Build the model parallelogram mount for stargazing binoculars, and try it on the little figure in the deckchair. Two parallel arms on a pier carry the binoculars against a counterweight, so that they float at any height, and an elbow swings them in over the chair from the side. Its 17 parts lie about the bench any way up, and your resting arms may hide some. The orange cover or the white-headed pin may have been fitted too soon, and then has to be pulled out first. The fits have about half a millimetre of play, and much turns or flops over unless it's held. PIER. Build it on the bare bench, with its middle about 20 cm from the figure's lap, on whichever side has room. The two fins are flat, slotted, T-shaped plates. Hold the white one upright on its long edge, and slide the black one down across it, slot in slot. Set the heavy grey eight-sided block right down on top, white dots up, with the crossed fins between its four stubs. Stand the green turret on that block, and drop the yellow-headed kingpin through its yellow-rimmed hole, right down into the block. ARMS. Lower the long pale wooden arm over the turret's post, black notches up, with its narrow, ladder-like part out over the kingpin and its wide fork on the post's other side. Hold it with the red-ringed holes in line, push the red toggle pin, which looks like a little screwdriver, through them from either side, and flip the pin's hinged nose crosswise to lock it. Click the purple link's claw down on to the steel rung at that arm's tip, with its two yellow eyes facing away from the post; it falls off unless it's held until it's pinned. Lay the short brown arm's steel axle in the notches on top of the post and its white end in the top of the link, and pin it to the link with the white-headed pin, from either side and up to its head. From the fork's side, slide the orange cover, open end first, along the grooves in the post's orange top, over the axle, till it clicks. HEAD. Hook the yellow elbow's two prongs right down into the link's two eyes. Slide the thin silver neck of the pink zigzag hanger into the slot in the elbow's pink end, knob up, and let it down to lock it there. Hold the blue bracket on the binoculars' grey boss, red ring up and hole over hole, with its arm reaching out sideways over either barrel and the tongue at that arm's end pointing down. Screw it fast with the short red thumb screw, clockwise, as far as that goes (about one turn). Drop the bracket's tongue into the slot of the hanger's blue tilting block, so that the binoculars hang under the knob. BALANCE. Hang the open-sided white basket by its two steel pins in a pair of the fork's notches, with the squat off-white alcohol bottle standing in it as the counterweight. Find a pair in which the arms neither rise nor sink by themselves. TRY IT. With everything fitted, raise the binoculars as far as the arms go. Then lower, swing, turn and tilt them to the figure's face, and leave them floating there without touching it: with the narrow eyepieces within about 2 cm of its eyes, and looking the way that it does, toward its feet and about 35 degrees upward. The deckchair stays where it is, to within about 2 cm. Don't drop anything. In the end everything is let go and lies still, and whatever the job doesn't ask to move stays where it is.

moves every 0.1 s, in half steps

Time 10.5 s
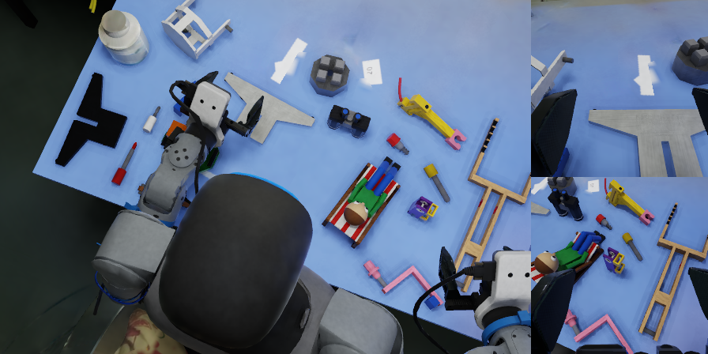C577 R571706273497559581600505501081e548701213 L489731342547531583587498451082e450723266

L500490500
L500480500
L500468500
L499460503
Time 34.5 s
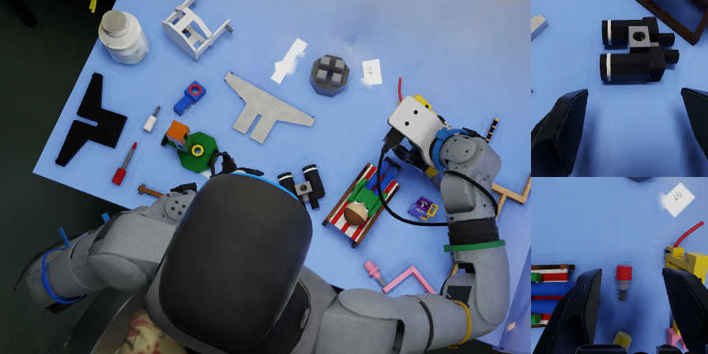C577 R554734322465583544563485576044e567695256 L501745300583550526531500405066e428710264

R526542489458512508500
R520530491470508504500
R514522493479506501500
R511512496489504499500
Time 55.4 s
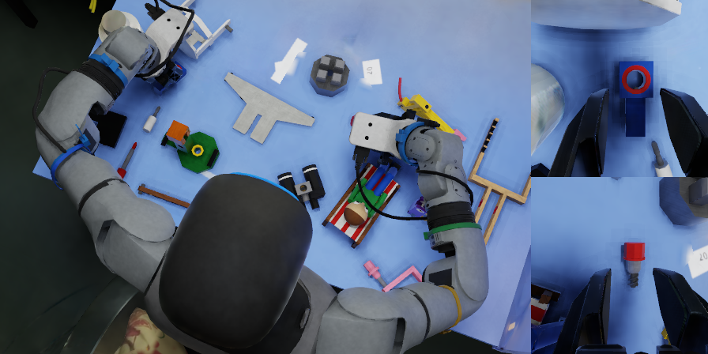C577 R543744327459581543523463590030e563700262 L458745354520595524575501434036e434687308

L487472479521500480500
L495476479528502471500
L497478484533502467500
L506474494535504467500
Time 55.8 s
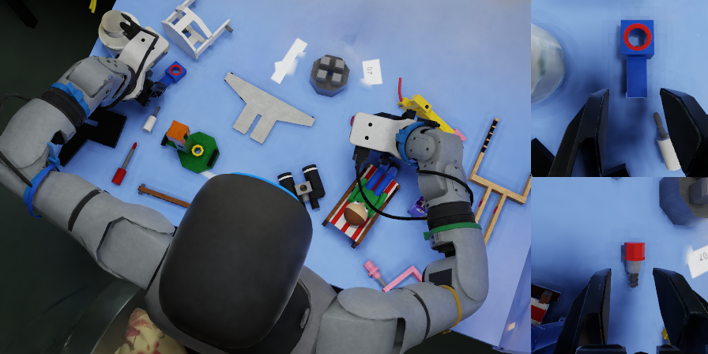C577 R543744327459581543523463590030e563700262 L453744348530589535576500435036e424683299

L509476497535504467500
L503478497534502469500
L499480496533500472500
L497480497533500472500
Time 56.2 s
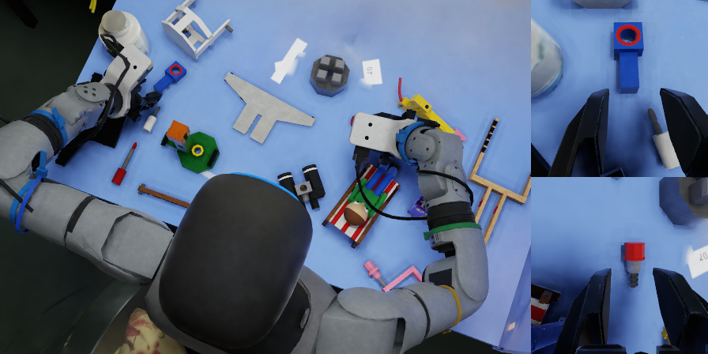C577 R543744327459581543523463590030e563700262 L452743345544576548575499434036e420679292

L491482492535500471500
L485484488536500471500
L479486488535498471500
L479490482531500474500
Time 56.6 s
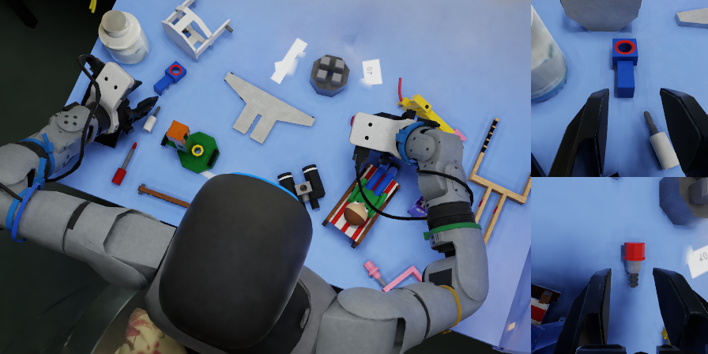C577 R543744327459581543523463590030e563700262 L450741343556555562575498434036e418680288

L479496482524500483500
L482500485516500490500e492530471
L487504487508500497500
L489504493
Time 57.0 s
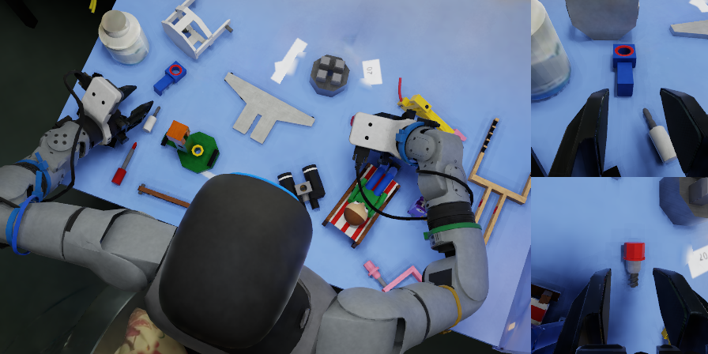C577 R543744327459581543523463590030e563700262 L449740341560545567575498434036e417685284

L493504498
L492508494
L492508494
L494508494
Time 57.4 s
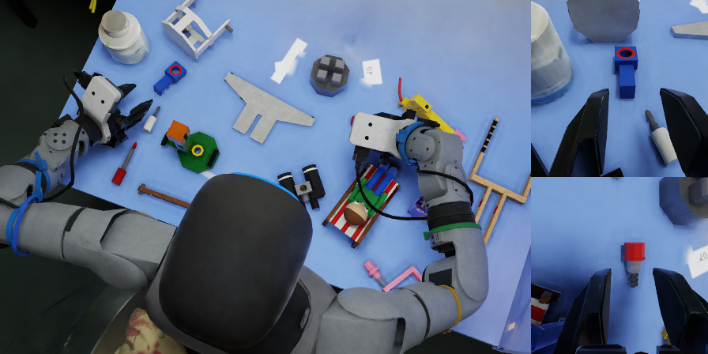C577 R543744327459581543523463590030e563700262 L448740342560545567575499434036e417685284

L494508494
L496506495
L497504497
hold
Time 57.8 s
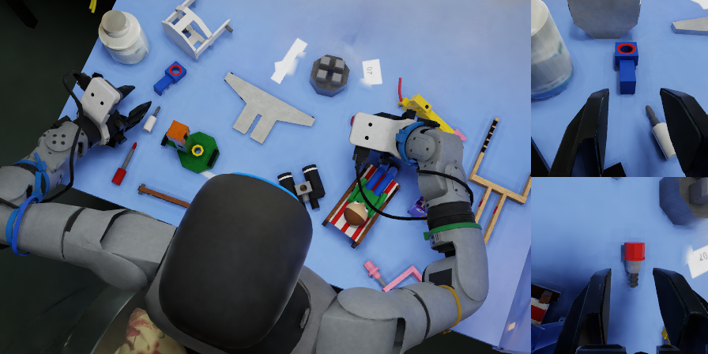C577 R543744327459581543523463590030e563700262 L448740341559545567575499434036e417686283

hold
L504508505
L508514510
L515524518
L516532522497500499500
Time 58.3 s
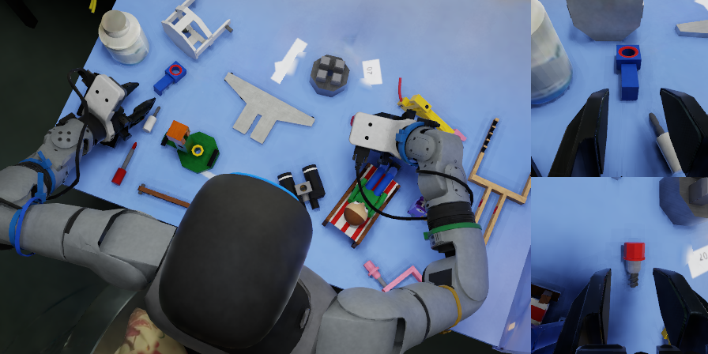C577 R543744327459581543523463590030e563700262 L450742344559544567575499434036e418689284

L518536521
L515536518
L513530513
L510526511
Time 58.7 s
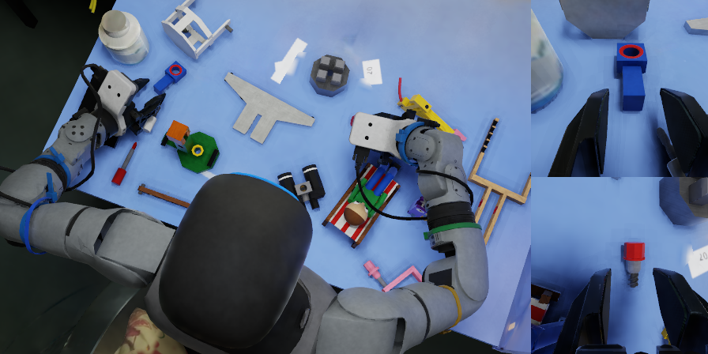C577 R543744327459581543523463590030e563700262 L453748347559544567576498435036e420696285

L508518510
L507514508
L506508504
L504504501
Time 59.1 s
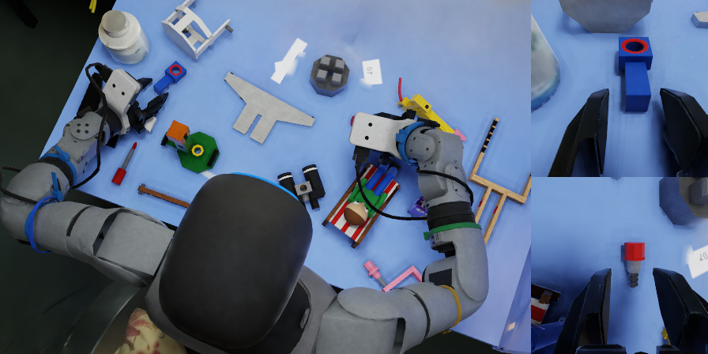C577 R543744327459581543523463590030e563700262 L453750348559545567576498435036e422698286

hold
L505498502
L505498502
L504498501
L503498501
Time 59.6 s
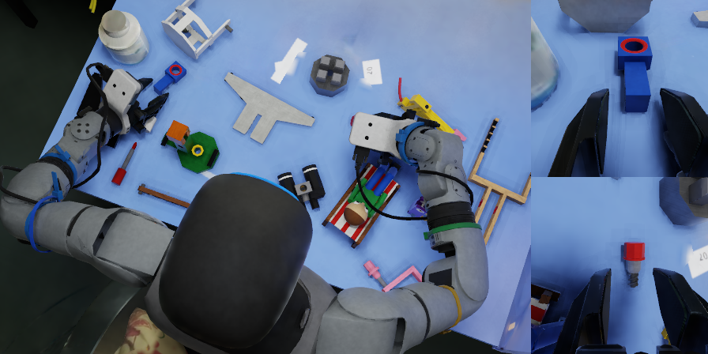C577 R543744327459581543523463590030e563700262 L453750348559545567575498434036e422698286

hold
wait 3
L500498500502500499463
L500498500502500499463
L500498500502500499477
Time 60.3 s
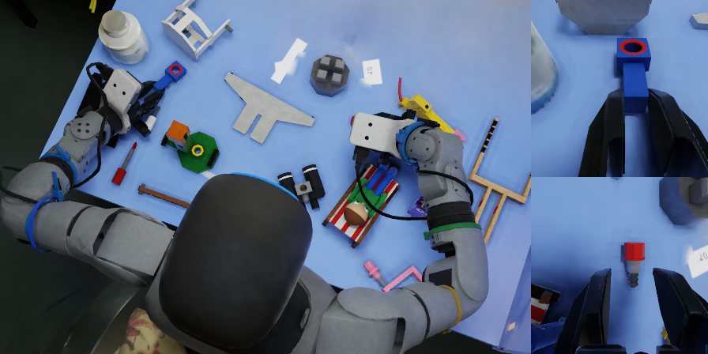C577 R543744327459581543523463590030e563700262 L454750349559545567575499434015e422698286

L500500500500500500485
L500502500500500500485
L500502500500500500485
hold
hold
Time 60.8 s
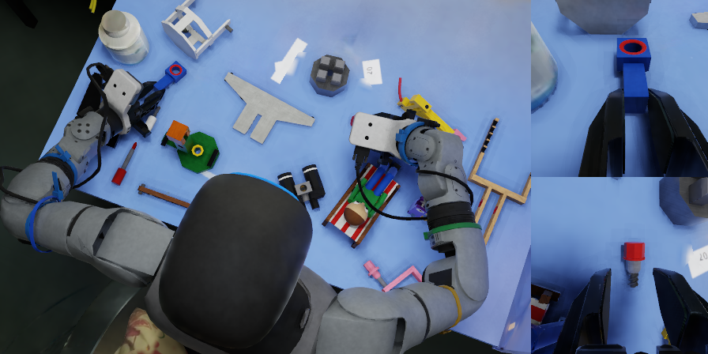C577 R543744327459581543523463590030e563700261 L454750349559545567575499434015e422698286

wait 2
R496490489498502505500 L500488500
R495484479495502510500 L500478500
R486464454493504522500 L502466499
R481450439491506530500 L501460502
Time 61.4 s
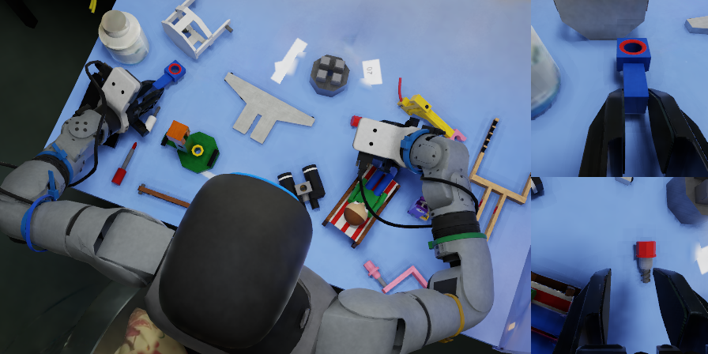C577 R543741321455579541528469591030e564699256 L453747348560546566574499433015e420694286

R473430416486508541500 L506446498
R466416408486510547500 L511434494501502497490
R466414406487510549500 L521412488502504495490
R466414412488508546500 L531398485504506492490
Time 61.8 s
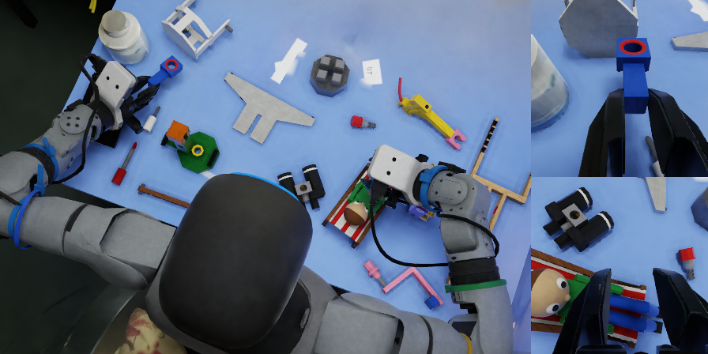C577 R539730304439570537541488590030e567696242 L454736346560548565573501432015e419682288

R472426429490506539500 L538398483505506490490
R478436442492504532500 L544406485506506487490
R484454459495504523500 L551416476506508485490
R490468470497502516500 L554424467508508487490
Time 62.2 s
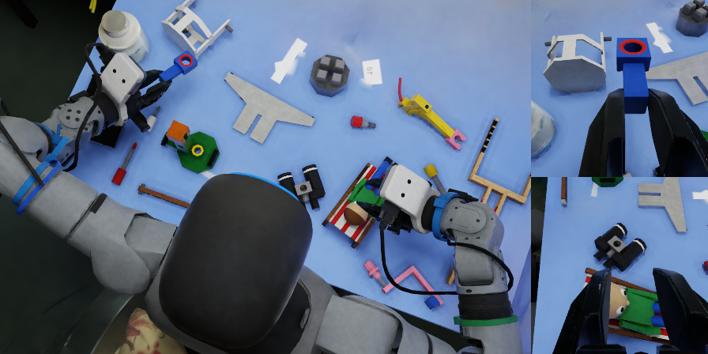C577 R536721295429560537546500589030e567692232 L462721341567544560566500425015e426663296

R493482486499502509500 L555446445504508488490
R497492492 L561460431501512489490
R499498496 L578480412499520492490
L586496401498524494490
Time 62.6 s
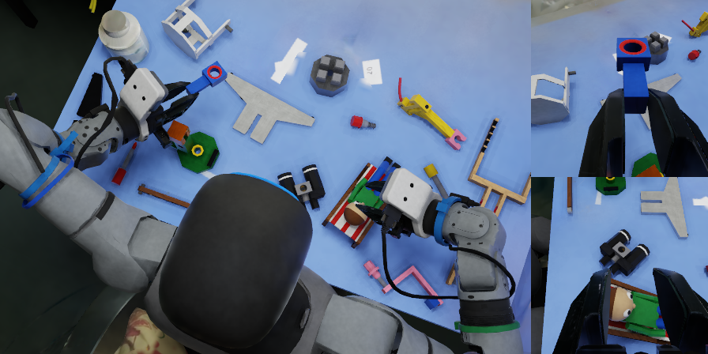C577 R535719294428558537546500589030e567692231 L475713331574537556560499420015e429658296

L590510397499528496490
L593506407504528492490e454556478
L581514422504526494490e444580466
L570520432504522499490
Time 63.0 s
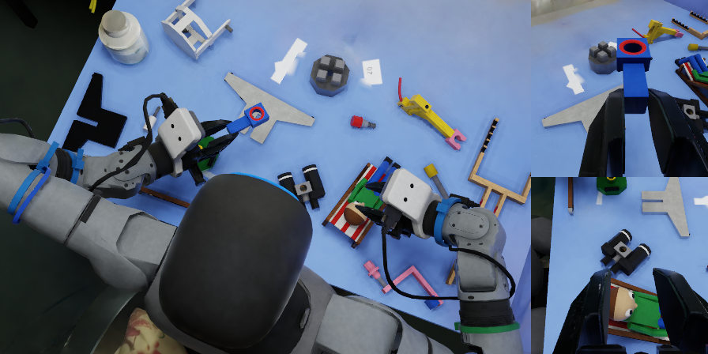C577 R535719293427558537546501589030e567692231 L490714317584530546549497413015e422669292

L560538433501522504490
L554552431499520504490
L551560440503520501490e496628457
L546574442501518504490
